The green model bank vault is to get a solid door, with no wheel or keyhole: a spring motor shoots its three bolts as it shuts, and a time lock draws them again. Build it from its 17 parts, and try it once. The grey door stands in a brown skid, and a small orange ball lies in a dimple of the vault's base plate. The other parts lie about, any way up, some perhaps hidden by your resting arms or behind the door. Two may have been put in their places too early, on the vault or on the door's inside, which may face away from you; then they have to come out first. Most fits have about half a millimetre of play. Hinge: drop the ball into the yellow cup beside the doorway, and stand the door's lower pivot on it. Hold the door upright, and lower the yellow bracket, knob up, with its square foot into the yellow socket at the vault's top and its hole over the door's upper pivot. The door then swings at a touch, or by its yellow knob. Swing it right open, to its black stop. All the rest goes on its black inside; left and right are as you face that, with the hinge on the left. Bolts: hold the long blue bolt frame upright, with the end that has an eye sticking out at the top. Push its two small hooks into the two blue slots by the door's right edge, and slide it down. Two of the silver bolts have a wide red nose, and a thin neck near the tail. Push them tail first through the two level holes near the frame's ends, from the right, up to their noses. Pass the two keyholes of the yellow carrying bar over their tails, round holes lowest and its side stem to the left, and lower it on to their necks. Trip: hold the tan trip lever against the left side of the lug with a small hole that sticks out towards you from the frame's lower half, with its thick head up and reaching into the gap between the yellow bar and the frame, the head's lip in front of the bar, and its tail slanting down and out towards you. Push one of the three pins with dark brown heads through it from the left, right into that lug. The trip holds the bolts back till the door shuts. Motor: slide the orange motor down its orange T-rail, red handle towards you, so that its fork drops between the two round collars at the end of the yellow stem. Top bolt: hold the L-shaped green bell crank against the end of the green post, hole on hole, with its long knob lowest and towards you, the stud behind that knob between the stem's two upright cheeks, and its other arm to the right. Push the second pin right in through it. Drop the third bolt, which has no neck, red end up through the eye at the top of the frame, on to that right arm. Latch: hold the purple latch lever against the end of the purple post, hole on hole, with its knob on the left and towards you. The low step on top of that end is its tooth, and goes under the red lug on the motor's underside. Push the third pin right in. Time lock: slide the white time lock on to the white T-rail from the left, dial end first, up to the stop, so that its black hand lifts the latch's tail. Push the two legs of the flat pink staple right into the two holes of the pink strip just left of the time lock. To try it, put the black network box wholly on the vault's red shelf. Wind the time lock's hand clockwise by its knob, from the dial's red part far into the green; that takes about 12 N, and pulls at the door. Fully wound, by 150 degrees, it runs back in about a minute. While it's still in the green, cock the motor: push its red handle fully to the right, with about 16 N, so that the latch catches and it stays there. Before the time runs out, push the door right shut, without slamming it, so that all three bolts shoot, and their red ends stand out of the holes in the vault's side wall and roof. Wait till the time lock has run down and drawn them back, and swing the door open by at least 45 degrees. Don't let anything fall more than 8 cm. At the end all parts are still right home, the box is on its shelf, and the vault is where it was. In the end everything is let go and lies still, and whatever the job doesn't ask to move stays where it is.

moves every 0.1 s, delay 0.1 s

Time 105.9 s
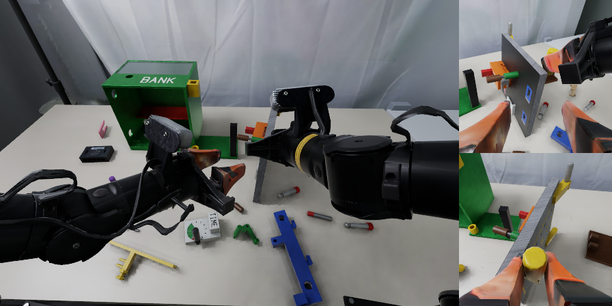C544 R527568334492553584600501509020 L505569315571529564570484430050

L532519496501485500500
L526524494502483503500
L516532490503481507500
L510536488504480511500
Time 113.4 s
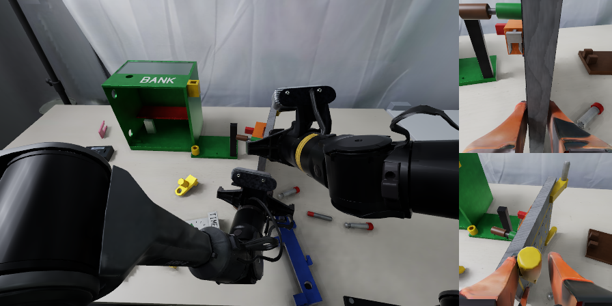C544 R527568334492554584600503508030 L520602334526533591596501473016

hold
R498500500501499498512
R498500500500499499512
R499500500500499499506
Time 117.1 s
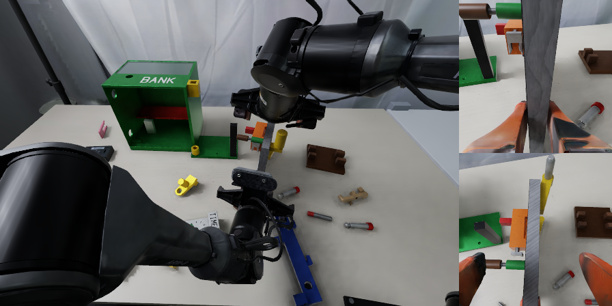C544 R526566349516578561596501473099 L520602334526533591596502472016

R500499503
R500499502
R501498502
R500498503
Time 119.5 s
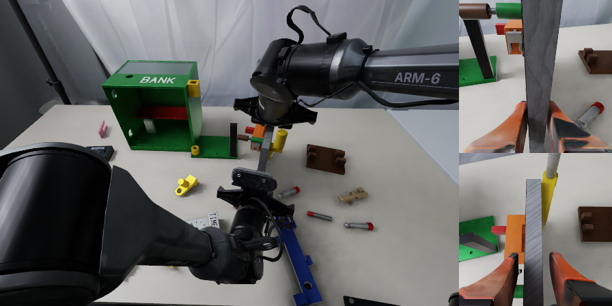C544 R527575357517579559596501471033 L520602334526533591596502472016

R501506505
R500504503
R500502502
R500502502
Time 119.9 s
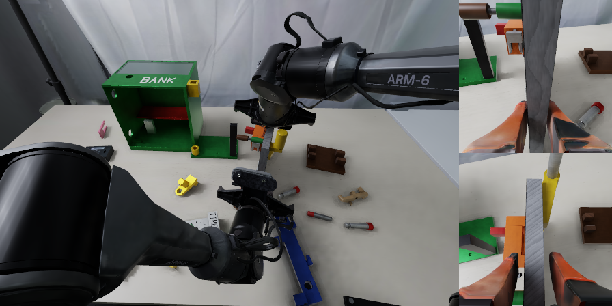C544 R527576358517579559596501471033 L520602334526533591596502472016

R500501502
hold
hold
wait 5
R500501499500500500467
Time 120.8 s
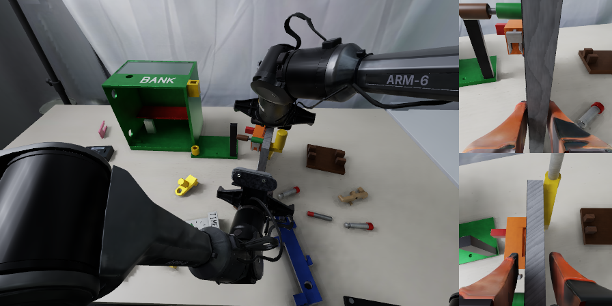C544 R527576358516578560596502471033 L520602334526533591596502472016

R500501499500500500467
R500500500500500500482
R500500500500500500485
R500500500500500500485
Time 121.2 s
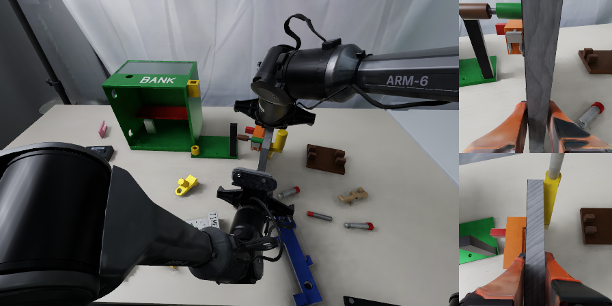C544 R527577358516578560596502472016 L520602334526533591596502472016

R500500500500500500485
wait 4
L500500500500500500525
L500500500500500500525
L500500500500500500519
hold
hold
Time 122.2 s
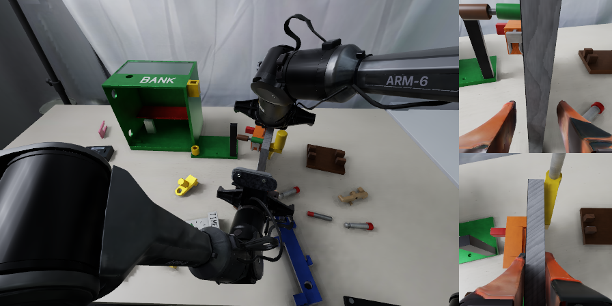C544 R528577358516578560596502472016 L520602334526533591596502472039

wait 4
L497496486
L494492472
L491491468
L476491476501499504540
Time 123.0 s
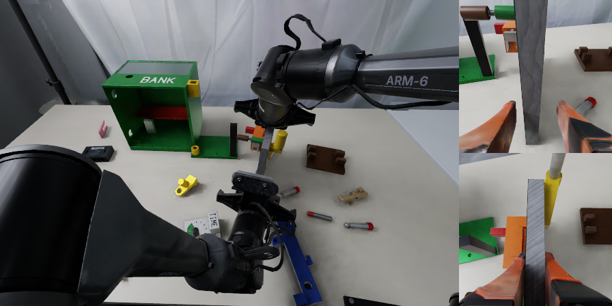C544 R528577358516578560596502472016 L521601327528533590595501470039

L462492486503498507540
L453493493503497509540
L452490500504498509527
L453487505505500509514
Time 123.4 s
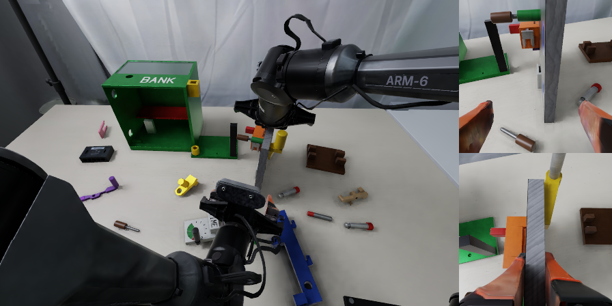C544 R528577358516578560596502472016 L511599323525534591595509470091

L453485509506502508500
L465488508505502506500
L468485510505506504500
L468480511506510503500
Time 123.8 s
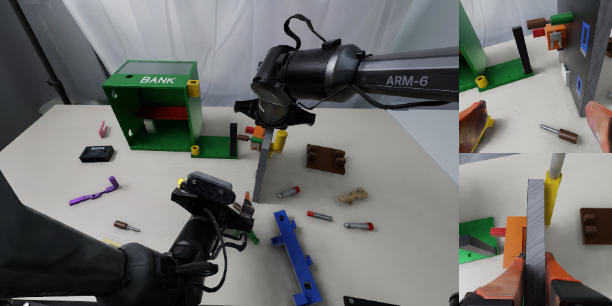C544 R528577358516578560596502472016 L497595325525532591593519468099

L469481511505510502500
L475482508504514501500
L480483506503517501500
L485486502502519501500
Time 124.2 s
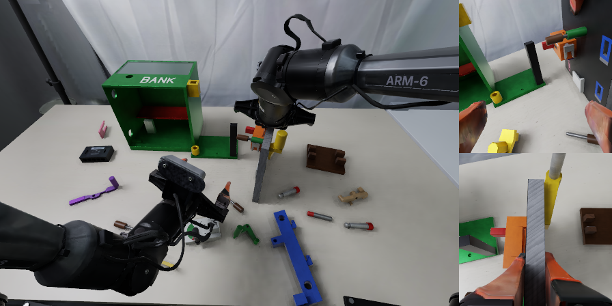C544 R528577358516578560596502472016 L487587329538527588586524455099

L490489498502521501500
L493495495501521502500
L494498494500520504500
L493503494500519506500
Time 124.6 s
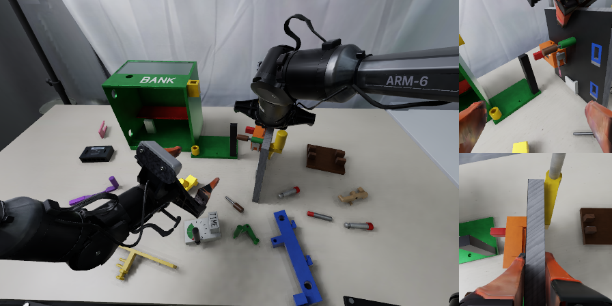C544 R528577358516578560596502472016 L484583330557526578573528437099

L492506494499518508500
L489512495498518509500
L486516496498518511500
L482520501497517511500
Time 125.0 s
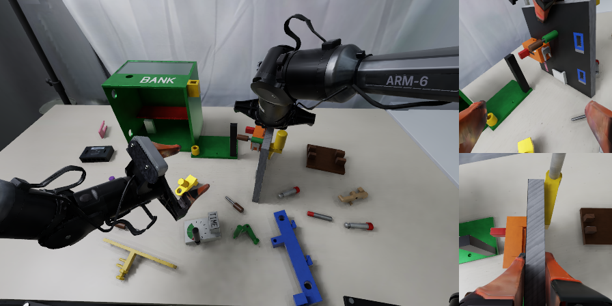C544 R528577358516578560596502472016 L481584329568531567558534426099

L479525504496517512500
L474530507494516512500
L472531508494515510500
L475528507494512507500
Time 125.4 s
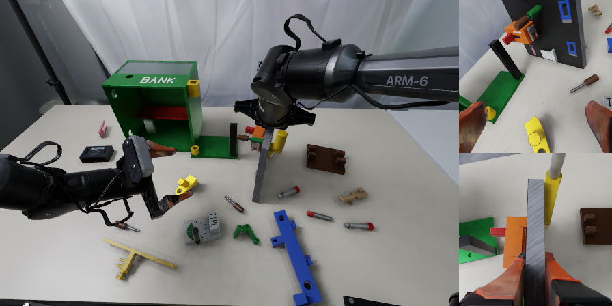C544 R528577358516578560596502472016 L472593332574544550535539415099

L480524505495510503500
L485520504495508500500
L488517504495506498500
L491513503496505498500
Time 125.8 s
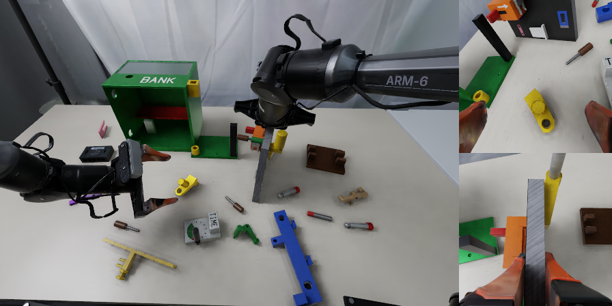C544 R528577358516578560596502472016 L466600334577549541524537410099

L493510502497504498500
L494508502497503498500
L495507502497502497500
L495507501497502497500
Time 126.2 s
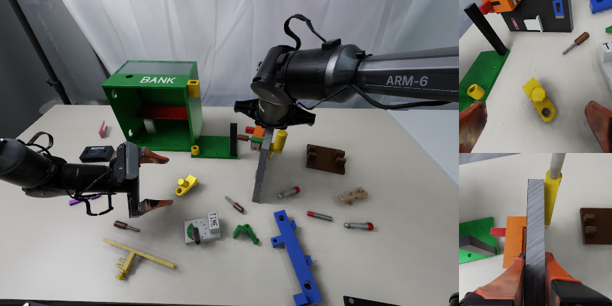C544 R528577358516578560596502472016 L463604335578550536519536409099

L496506501497501497500
L496506501497501498500
L497504501498501498500
L499502500498500498500
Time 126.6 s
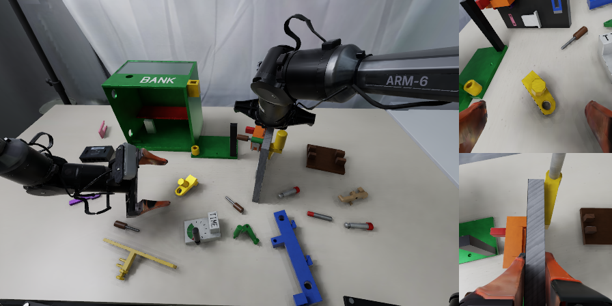C544 R528577358516578560596502472016 L462606335579551533517534408099

L500501499498500497500
L501500499498499497500
L501500500498499497500
L501500500498499498500
